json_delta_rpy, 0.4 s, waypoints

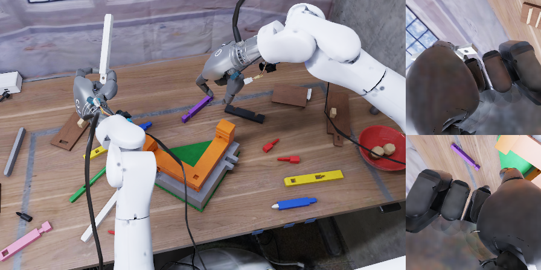R 562 -66 266, 4 -7 -100, -83 -56 1, 29, tips -31 -138 248, -31 -178 250, -8 -135 151, 11 -139 143, 32 -146 135. L 700 208 287, 87 -41 -27, 37 91 -18, 15, tips -19 155 237, -19 177 238, 0 141 147, 18 145 139, 35 150 128. Camera 48 86 883, 55 -12 -83, -21 -98 0

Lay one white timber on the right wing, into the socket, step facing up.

{"right": {"position": {"x": 1.7, "y": 118.7, "z": 27.7}, "rotation": {"roll": -12.6, "pitch": -13.5, "yaw": 15.4}, "grip": 0.32}, "left": {"position": {"x": -63.1, "y": -103.8, "z": -53.0}, "rotation": {"roll": 12.1, "pitch": 6.5, "yaw": -5.8}, "grip": 0.00, "thumb": {"thumb_x": 0.0, "thumb_y": -0.1, "thumb_z": 0.1}}}
